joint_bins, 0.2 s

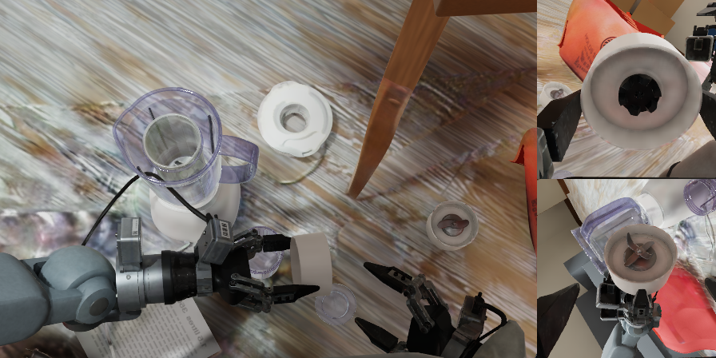R joints -129 47 35 126 130 -26 -3, 210 -116 331, 60 71 -37, -57 5 -82, 101. L joints 12 -39 85 -97 -79 -25 34, 253 -56 302, 5 -99 -11, -82 -10 57, 82. Camera 105 5 1218, 28 -2 -96, -6 -100 0

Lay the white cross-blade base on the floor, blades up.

138 129 119 126 127 132 133 254 128 128 128 128 128 128 128 174
